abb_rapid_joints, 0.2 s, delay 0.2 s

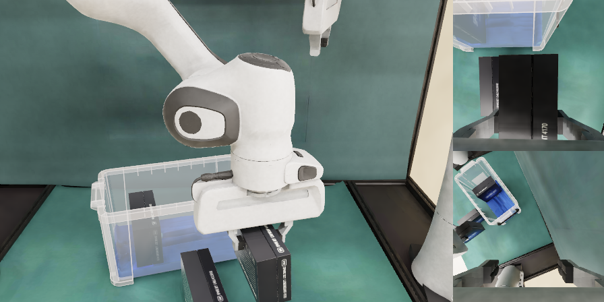R joints -14 -42 -14 -146 -10 105 33, 237 -234 411, 0 -1 -100, 92 -39 1, 78. L joints 2 20 -23 -124 11 143 -72, -67 -91 164, -2 -1 -100, 23 -97 0, 54. Camera -594 -30 563, 91 -2 -42, -2 -100 0
T_ROB_R: MoveAbsJ [-13.7,-42.3,-14.2,-146.5,-10.5,104.6,32.8], vmax, fine, tool0;
T_ROB_R: g_MoveTo 78.0;
T_ROB_L: MoveAbsJ [2.5,19.8,-23.2,-124.3,10.9,142.7,-72.2], vmax, fine, tool0;
T_ROB_L: g_MoveTo 53.9;

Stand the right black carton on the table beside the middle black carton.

T_ROB_L: MoveAbsJ [-1.2,26.6,-19.3,-121.9,15.7,146.4,-76.4], vmax, fine, tool0;
T_ROB_L: g_MoveTo 52.3;
